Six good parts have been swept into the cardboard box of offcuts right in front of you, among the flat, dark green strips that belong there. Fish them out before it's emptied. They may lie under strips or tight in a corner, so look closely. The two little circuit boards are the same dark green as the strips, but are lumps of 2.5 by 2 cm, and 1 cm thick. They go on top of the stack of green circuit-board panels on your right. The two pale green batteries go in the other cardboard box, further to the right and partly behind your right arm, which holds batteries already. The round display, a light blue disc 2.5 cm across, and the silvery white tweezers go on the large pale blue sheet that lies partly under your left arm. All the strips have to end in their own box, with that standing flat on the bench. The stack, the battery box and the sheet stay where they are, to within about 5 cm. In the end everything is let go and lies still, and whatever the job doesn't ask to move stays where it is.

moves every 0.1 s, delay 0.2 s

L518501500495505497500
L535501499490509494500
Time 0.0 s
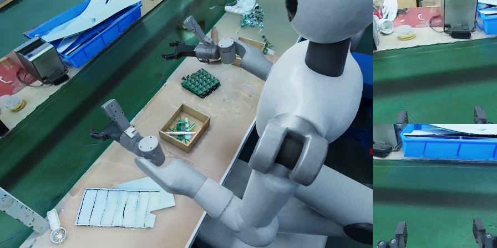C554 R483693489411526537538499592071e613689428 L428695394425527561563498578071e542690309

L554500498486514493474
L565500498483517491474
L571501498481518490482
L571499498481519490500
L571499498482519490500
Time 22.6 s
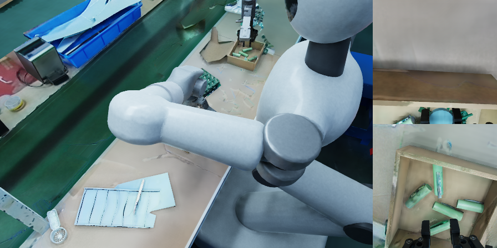C554 R574709516514599498402514517021e631616483 L506722402500600499455500411024e482614341

L482475511498481488500
L474480513498477486500
L475482514498477485500
L473482513497476485500e500501502
L474482514497476486500e501500506
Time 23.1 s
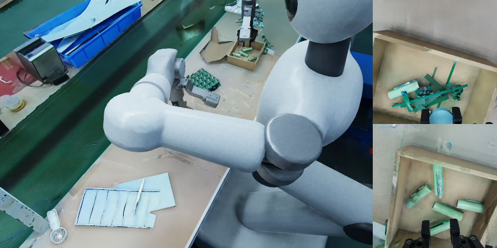C554 R574709516514599498402514517021e631616483 L499709406519598498480502402024e481611337

L481490507498487494500
L492496503500497499500
hold
hold
hold
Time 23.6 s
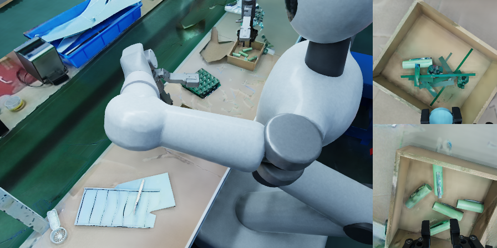C554 R574709516514599498402514517021e631616483 L491704410534594502506500400024e482611338

hold
hold
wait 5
R492500487 L491502487499492501500
R484500475500499501500 L482503473497484502500
R474499460500497501500 L472503460495477504500
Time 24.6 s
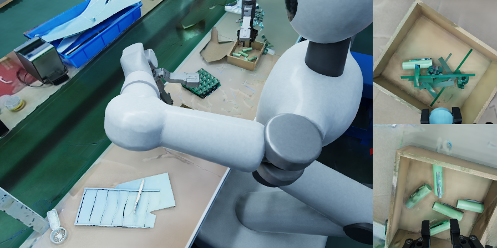C554 R573709515514599498402514517021e631616483 L491704410534594502507500400024e481611336

R468499451500497501500 L468503456495475505500
R463500445500496502500 L467503453495474505500
R464501444500496502500 L468503453496473504500e503488459
R465501443500496502494 L468503453496473505500e505490461
R464501444500496501494 L466503452494473505500
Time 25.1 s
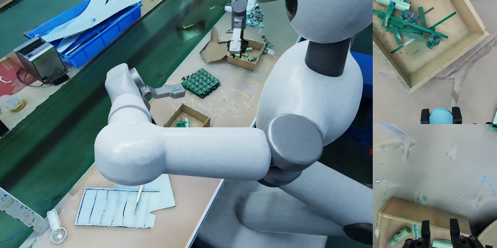C554 R559709494511599498402511515021e625615485 L476707390525597507547494412024e480608318

R464501444500495501494 L468503453495474504500
R464501443500495502500 L467504454495474505500
R465501443500496502500 L467504453495473505500
R465501444500496501500 L468503454495473505500e510510467
R465501444500496501500 L468503453495473505500e510513469
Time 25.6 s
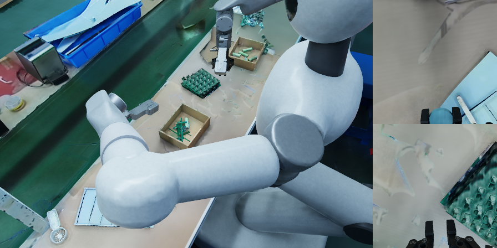C554 R542709468508600499401508510014e609613488 L461709368514599507580493441024e483606301

R464501444500496501500 L469505455496473504500
R464502444500496502500 L471509458496473505500
R464502444500496502500 L474512462496473505500
R464502443500496501500e443501472 L483523473497484502500
R463501443500497502500e445502467 L489533483499495500500
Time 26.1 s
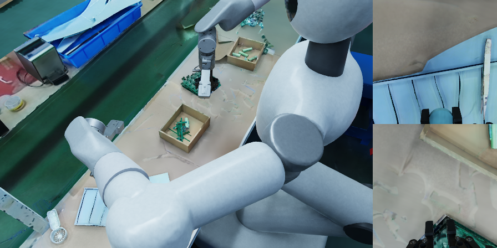C554 R522709437505600500400505504014e579613482 L443712343501600502600499491024e487611289

R463506446501496503500 L497537493
R465511446500495503500 L501536497
R472515453500496502500 L502526500e498517504
R477516462500497501500 L502518499e499514502
R488511480 L501508501500500500514
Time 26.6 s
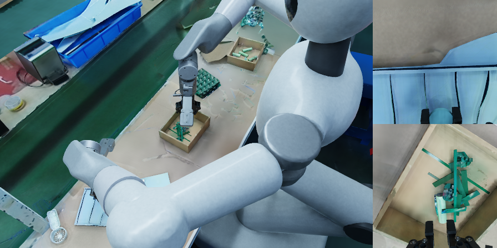C554 R504711410501600500400501497014e555616466 L439727337500600500600500500024e486618290

R496504493 L500502500500500500511
L500499501500500500508
hold
hold
hold
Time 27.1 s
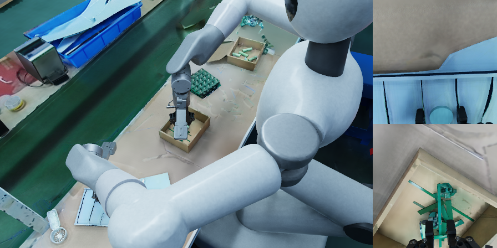C554 R500714403500600500400500495014e548620459 L440730337500600500600500500034e486620290

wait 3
R500512500 L499484501
R500524499 L499468501
R502528499 L498460501
R502525499 L499461499
R501521500 L499477500
R502519500 L498492500
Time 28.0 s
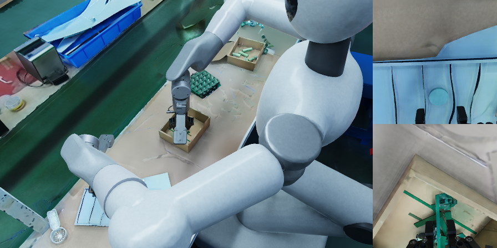C554 R499722402500600500400500495014e548624458 L440718337501600500600499500034e487616288

R502514500
R502510500
R501506500500501500495
R501505500500501500495
R501503500500500500495
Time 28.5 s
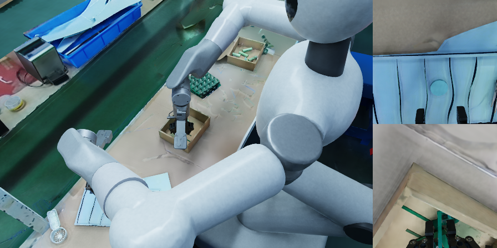C554 R499729402500600500400500496013e547629457 L440714338500600500600500500034e488614286

R500502501500500500495
R500501501500500500495
hold
hold
hold
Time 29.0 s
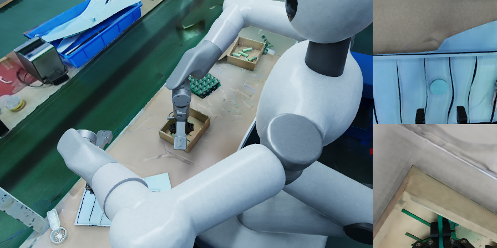C554 R499730402500600500400500496004e548629457 L440714337500600500600500500034e488614286

R497498503502505506508
R494496506503510511500
R493497506502514515500
R491499507502516518500
R493501506502516518500
R494501505502516518500
R495503504502516517500
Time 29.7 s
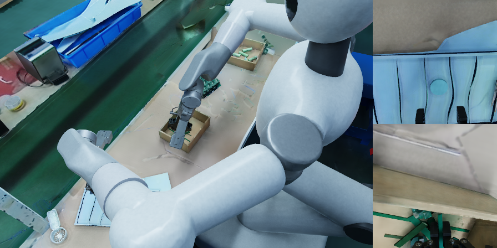C554 R493729407475596509405474517004e553636461 L440714337500600500600500500034e488614286

R489500513506517519500e489490493
R492499513506513514514e493496494
R497499511505509509508
R500499506503503504500
R502501501
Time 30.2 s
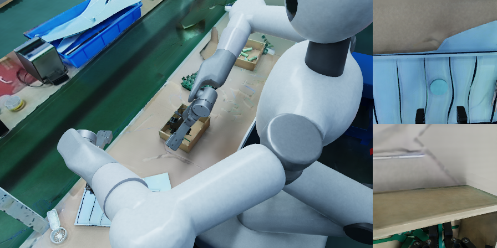C554 R490729408457588518419453535010e554639461 L440714337500600500600500500034e488614286

hold
hold
hold
R504495499
R507489497
R508480496e494478502
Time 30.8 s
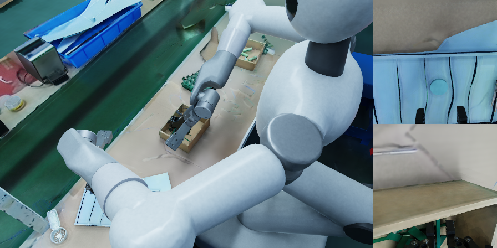C554 R491729409455587520420451535012e553638461 L440714337500600500600500500034e488614286

R509475497
R507473495
R508476493e494476499
R502482492497499493525e490463495
R499488492493498484525
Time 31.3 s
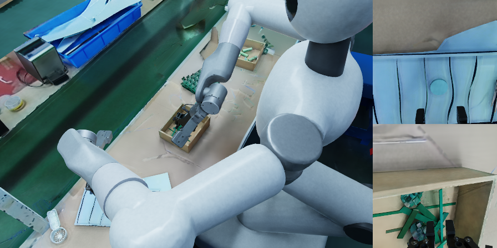C554 R496721407456588520420452535012e552631462 L440714337500600500600500500034e488614286

R492489495493498482517
R492490494493498481500
R492492493493498480500e485457470
R491492494493498480500e485468467
R490494500497499490500
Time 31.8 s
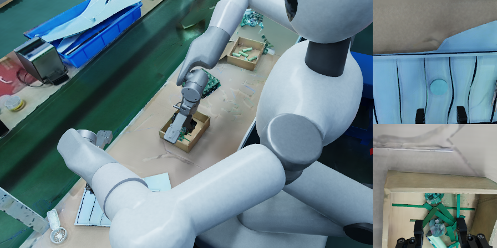C554 R499716400487599505408486536036e546611455 L440714337500600500600500500034e488614286

R492497503
R498499501
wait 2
R500512501
R500525501
R502530500
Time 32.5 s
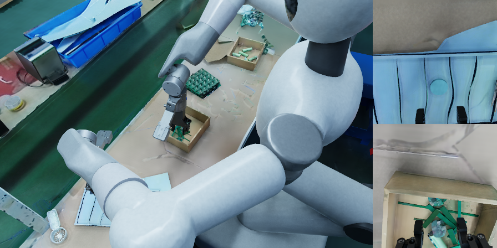C554 R496715400500600500407500536036e542605448 L440714337500600500600500500034e488614286

R502526499
R501523499
R501521500e499523501
R501516499e500520503
R502510497
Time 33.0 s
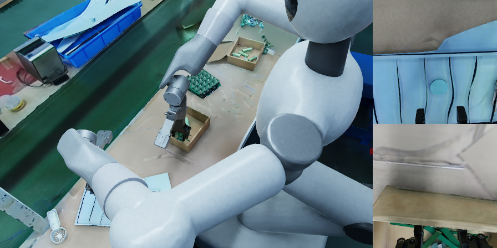C554 R496726400500600500407500536036e541612447 L440714337500600500600500500034e488614286

R500505499499500500495
R500503499500500500495
R500502500500500500493
R500501500500500500493
R500500500500500500493
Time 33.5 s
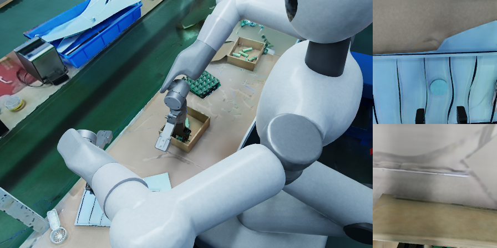C554 R496731400500600500406500535032e541618447 L440714337500600500600500500034e488614286

R500500500500500500493
R500500500500500500493
R500500500500500500495
R500491500500500500495
R500483500500500500506
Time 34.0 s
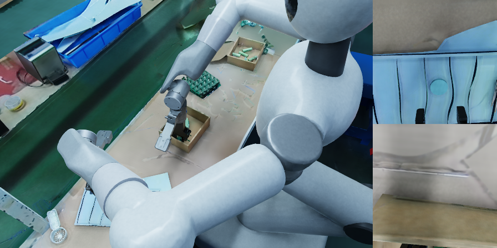C554 R496731400500600500406500535026e541618447 L440714337500600500600500500034e488614286

R499476499
R499474499
R501467502499501501500
R503461506499503501500
R509467515494512505500
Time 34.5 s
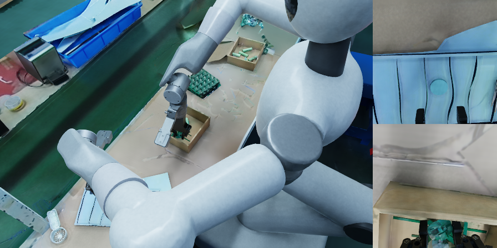C554 R497724400500600500406500535026e542613448 L440714337500600500600500500034e488614286

R514475520489520508500
R522482527486523508500
R524483525486522509500
R523484526486523509500e565503543
R523484525487522509500e565498534
